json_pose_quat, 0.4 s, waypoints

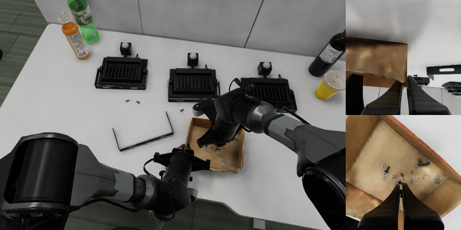R 282 -110 49, 0 -1 -100, 60 -80 1, 3. L 240 -20 50, 73 -4 -68, -2 100 -8, 6. Camera 13 -28 705, 45 9 -89, 19 -98 0
{"right": {"position": [0.282, -0.110, 0.049], "rotation": [0.006, 0.949, 0.314, -0.004], "gripper": 0.003}, "left": {"position": [0.240, -0.020, 0.050], "rotation": [0.398, -0.024, 0.916, -0.034], "gripper": 0.006}}

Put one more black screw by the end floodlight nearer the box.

{"right": {"position": [0.285, -0.108, 0.058], "rotation": [0.002, 0.950, 0.312, 0.001], "gripper": 0.000}, "left": {"position": [0.240, -0.020, 0.051], "gripper": 0.003}}
